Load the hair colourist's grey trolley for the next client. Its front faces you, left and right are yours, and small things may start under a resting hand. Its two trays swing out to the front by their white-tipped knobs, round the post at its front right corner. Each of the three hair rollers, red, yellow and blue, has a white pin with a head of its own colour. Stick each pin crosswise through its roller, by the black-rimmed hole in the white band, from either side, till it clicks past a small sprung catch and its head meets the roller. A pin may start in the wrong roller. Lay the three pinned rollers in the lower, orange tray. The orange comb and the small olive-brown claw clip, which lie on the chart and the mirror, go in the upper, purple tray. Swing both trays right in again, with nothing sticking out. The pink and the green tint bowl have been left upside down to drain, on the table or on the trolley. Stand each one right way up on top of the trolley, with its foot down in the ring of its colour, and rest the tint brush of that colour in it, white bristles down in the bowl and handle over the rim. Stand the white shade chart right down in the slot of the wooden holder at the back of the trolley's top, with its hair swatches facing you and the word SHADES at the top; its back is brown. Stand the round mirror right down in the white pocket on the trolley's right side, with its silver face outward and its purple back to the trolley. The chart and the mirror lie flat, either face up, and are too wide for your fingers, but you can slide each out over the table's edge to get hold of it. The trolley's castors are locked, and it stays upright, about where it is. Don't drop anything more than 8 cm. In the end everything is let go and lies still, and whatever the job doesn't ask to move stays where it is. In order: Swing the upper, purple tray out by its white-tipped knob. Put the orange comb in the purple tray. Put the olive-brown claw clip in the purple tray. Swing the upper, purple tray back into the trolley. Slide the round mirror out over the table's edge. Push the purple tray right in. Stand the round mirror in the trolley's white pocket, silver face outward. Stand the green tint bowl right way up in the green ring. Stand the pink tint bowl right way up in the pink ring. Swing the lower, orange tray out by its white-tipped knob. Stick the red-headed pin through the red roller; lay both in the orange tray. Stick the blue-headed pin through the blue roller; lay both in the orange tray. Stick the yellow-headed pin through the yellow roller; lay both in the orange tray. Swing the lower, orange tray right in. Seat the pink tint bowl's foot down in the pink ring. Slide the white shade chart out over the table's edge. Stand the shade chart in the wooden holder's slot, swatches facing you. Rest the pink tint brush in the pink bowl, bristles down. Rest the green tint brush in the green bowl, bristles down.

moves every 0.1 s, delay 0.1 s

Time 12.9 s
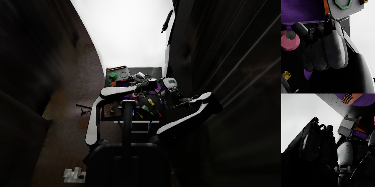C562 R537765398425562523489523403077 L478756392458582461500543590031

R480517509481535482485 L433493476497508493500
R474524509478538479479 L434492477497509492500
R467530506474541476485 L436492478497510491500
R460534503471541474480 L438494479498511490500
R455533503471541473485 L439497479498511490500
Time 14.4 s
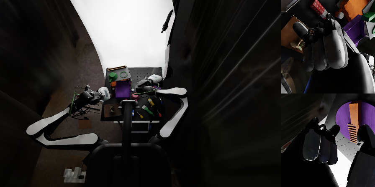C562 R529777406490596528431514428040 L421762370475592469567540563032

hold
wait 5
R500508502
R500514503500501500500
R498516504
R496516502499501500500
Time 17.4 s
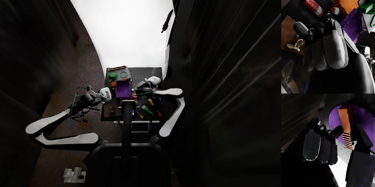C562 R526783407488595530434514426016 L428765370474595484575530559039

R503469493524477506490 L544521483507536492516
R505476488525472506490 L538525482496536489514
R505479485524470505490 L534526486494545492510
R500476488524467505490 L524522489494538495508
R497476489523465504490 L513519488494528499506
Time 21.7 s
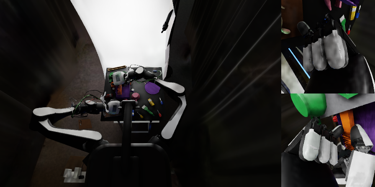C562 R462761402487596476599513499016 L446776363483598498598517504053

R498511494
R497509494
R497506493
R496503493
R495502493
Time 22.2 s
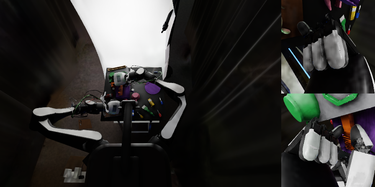C562 R463764402487596476599513498016 L446776363483598498598517504053

R495502493
R495502493
R497501495
R499501497
R499501498
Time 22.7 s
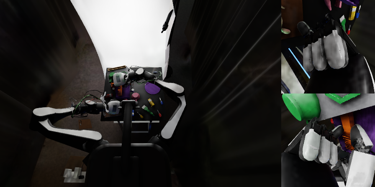C562 R462764402487596476599513499016 L446776363483598498598517504053

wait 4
R500500500500500500518 L498515499501499500500
R500500500500500500518 L497528498
R501500500500500500514 L496534492496497500500
R501491501500500500509 L500522494497498500476
R502484502500500500507 L501511496498499500476
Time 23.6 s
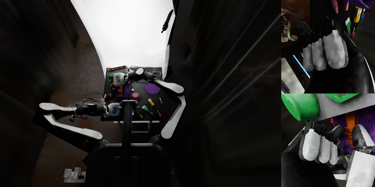C562 R462764401487596474599513498022 L444785363482598500598518505051

R502482503501499500506 L501504498499500500485
R502483505502500500505 L501502500499500500494
R504488505501500500505 L500502500
R504491504501500500505
R503492503
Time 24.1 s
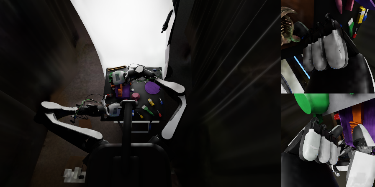C562 R462758401487596474599513500023 L445786362482598499598518505034

R503491503 L500501500
R503491503
R503492503 L500502500
R503495502 L500502500500500500467
R502498502 L501501500500500500467
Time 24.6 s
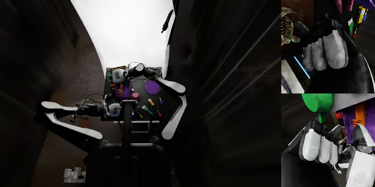C562 R462754402487596475599513500023 L445786362483598499598517505021

R502499502 L500500500500500500482
R502500501 L500500500500500500488
L500500500500500500488
R502500501 L500500500500500500488
R502500502
R502500501
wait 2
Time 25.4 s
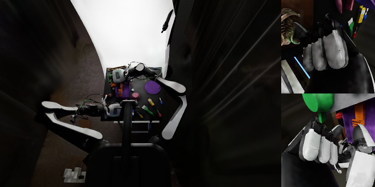C562 R463754402487596475599513499023 L445786362483598499598517505016

hold
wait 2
R523502495499500499500 L501483499500499500490
R546505491498500498500 L501467499500498500490
R563507491497501497500 L510452496503488500490
R569507493497502496500 L520447490505478500490
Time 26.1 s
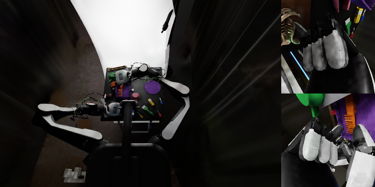C562 R474754398489596473599512502023 L446778362482598496597518512016

R570508493498502496500 L524455489503474498490
R569508491498502497500 L523464492502476496490
R567508489497502497500 L526472508500470494490
R568507489497502497500 L530474522500463493490
R567507489497501496500 L536479540501462496490
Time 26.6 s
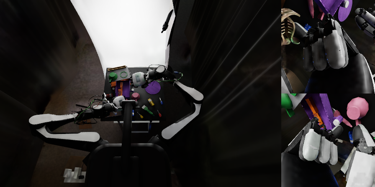C562 R504758395495595470600506501023 L456761362493599489579512560016

R567507489497501496500 L539483551499461499490
R566507489497501497500 L538489561498458502490
R566507489497502497500 L538493565497456505490
R543504493498502498500 L536497563497454506490
R519501497 L534499560498453507490
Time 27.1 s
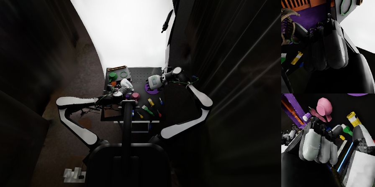C562 R533762391500594466600500501023 L466758387500599484526516595016

R503499500 L526500537499470505490
R498499500 L518500516499486503490
L510500502499497501490
L504500499
hold
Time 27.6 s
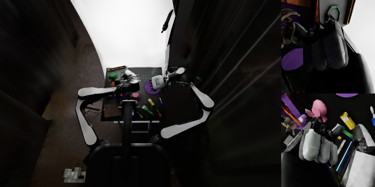C562 R533762391500594466600500500023 L472758396500598482499518598016

hold
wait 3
L499506500
L499512500
L499514500
L499510499
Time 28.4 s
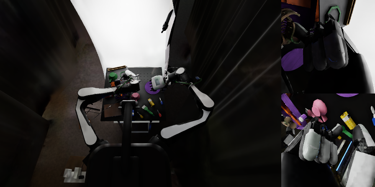C562 R533762391500594466600500500023 L472760397501599483498517598016

L499508500499499500490
L499508500
L499509501
L500509500
L500509500
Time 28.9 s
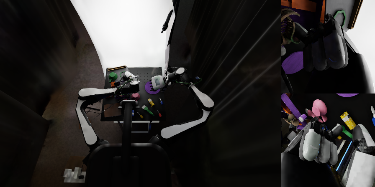C562 R533762391500594466600500500023 L471764397501598482497518598016

L501508500
L501505500
L501503499
hold
hold
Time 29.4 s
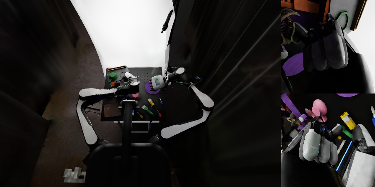C562 R533762391500594466600500500023 L471765397501598482497518598016

R521505507504500492521 L501501500500500500530
R543509515509499484521 L501501500500500500530
R556511519512499480534 L501478502500500500520
R561510520513500480528 L501456504500501501514
R539506511507501488520 L515462498500513510525
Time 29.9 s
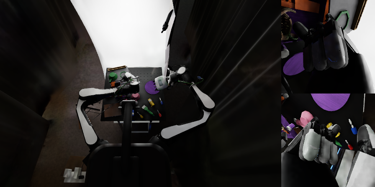C562 R549766397522596481597478503049 L471759397499598480498520598033

R517502504502502496513 L527480492500525521523
R505500501501501500509 L531511484497523519520
R501500500500500500507 L529527485497517512514
R502500500500500500505 L520530490498514510512
R501500500500500500505 L514529493499512511509
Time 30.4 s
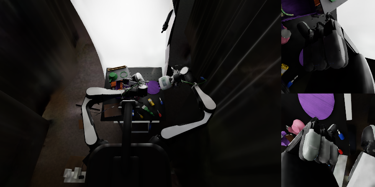C562 R554766399525595483597475501057 L481760394467593485524524594054

R501500500500501500505 L509517496499507506507
R501500500500500500505 L505507497499502502505
L501500500500500500505
L500498502
L500499502
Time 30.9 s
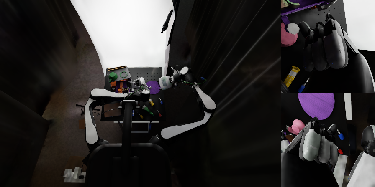C562 R554766399525595483597475501057 L483765392461591485528527592057

hold
hold
hold
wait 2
L493501500
L487501501501501501500
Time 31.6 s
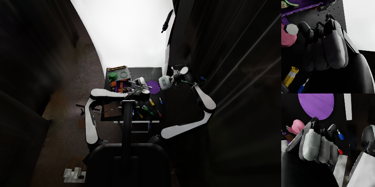C562 R554766399525595483597475501058 L483765393461591485528527592058

L482501502501503501500
L480502501500505500500
L479503500499506500500
L479502500499507500500
L479501502500508501500
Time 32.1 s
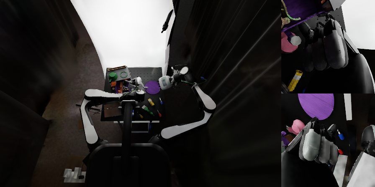C562 R554766399525595483597475501058 L477765394461592491538525589058

L476501503500507501500
L475501504500506501500
L474501506500506501500
L475501507500506501500
L475501509500506501500
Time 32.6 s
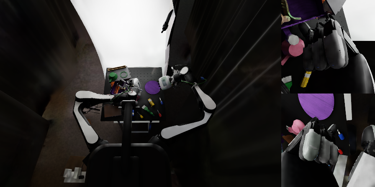C562 R554766399525595483597475501058 L470765395460592497551525582058

L476501510500506501500
L477500511500506501500
L478500512500506501500
L479500513500506501500
L484500509501503501500
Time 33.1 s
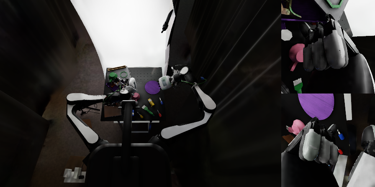C562 R554766399525595483597475501058 L463765400460591502562526574058

L486500509501502501500
L487500509500503501500
L488500509500503501500
L489500508
L489500508501501501500
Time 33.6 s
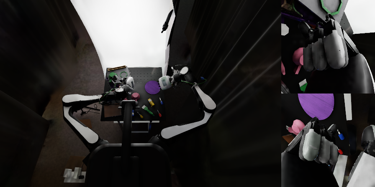C562 R554766399525595483597475501058 L460765403460592505567525570058

L490500509
L490500510500501501500
L491500508
L492500505
L493500503
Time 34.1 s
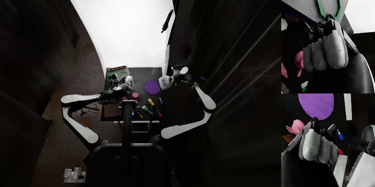C562 R554766399525595483597475501058 L459765405460591506569526568058

L494500502
L494500502
L494500502
L494500501
L495499501
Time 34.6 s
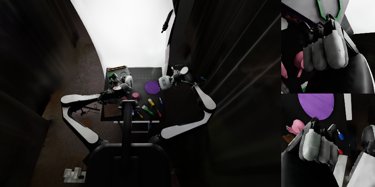C562 R554766399525595483597475501058 L458765406460591506569526568058

L497499501
L498499501
L498499501
L498500501
L497500500
L498500500
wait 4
R480508508 L502492486499498497500
R460515516 L505485471497496494500
R445520521 L509481470492491484496
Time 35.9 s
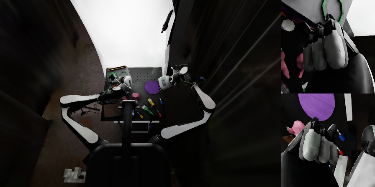C562 R550768402525595483597474498058 L454763403460592503564525573058

R437521521 L516481474488488475500
R438521520 L512480481486484471495
R440521521 L510480484486483470500
R440522520 L510479485486484470493
R439522520 L511479485486484470493
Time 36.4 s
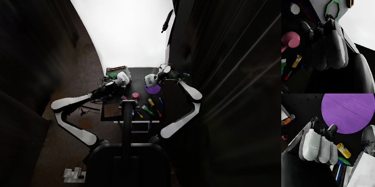C562 R525777411525595483597475499058 L457753393506597478550516585056

R457514511 L510478485486483470491
R476507503 L510478485487483470494
R493502499 L510478486487483469491
L509477486487483470494
L508485491492491481500
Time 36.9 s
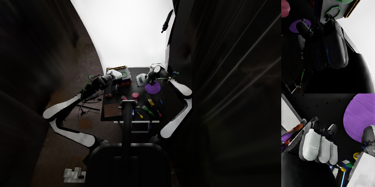C562 R513780414524596483597475501058 L459744387560574470526518595043

L508492496498499493500
L511496497500502497500
L513497496500503497500
L514497497501503497500
L514496497501503497500
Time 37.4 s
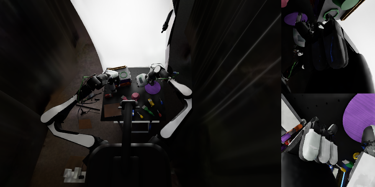C562 R513781414525595483597475501058 L457742387565570471522519596043

L510497497501503498500
L506499498
L504500499
L502499499
hold
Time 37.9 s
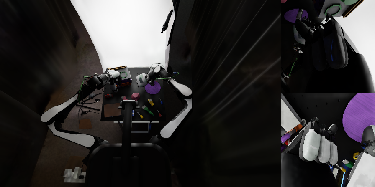C562 R513781414525595483597475501058 L459742386565570470525518595043

hold
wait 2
R500504499
R501510499
R501514498
R500513498
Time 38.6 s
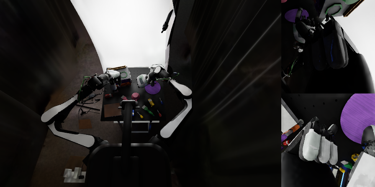C562 R515784413525595483597474501058 L460742386565570470525518595043

R499508498
R500503499
R507503499
R514503499
R519503498
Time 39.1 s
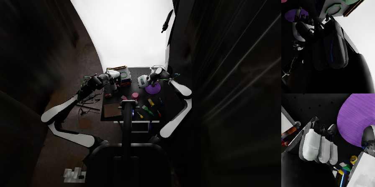C562 R516785413523596483597477501058 L460742386565570470525518595043

R524503498
R529502499
R530503499
R522503499
R520503499
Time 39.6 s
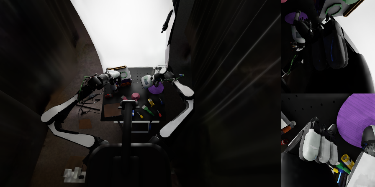C562 R523785413522596483597478501058 L460742386565570470525518595043

R520502500
R521502499
R517504500500501497500
R514504500
R514504499
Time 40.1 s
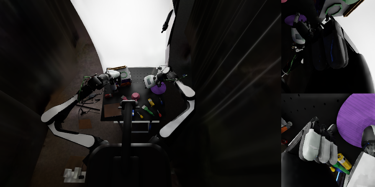C562 R528785413522596483597478501059 L460742386565570470525518595043

R516505499
R518504499
R520505499500501497500
R518504499500500497500
R515504499500500496500
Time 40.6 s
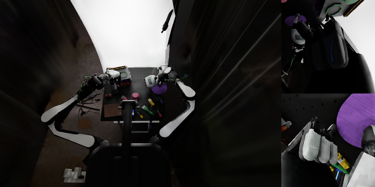C562 R530785413521596483598479501059 L460742386565570470525518595043

R513504499500500496500
R512505499500500496500
R511505499500500496500
R500500500500500500500
R500500500
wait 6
R497485498497505501500 L499509505507505511504
R494470496495509502500 L499519509513510523500
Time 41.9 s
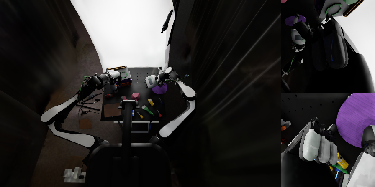C562 R531785412522595479597477499059 L459742387562573472525516596043

R503470494490520506500 L502524510517514528508
R511477492485530510500 L505525509518516528507
R518486490482534511496 L504526509519516528511
R524490491481535510500 L504526509519516528511
R522491492480536510500 L504528509519517528515
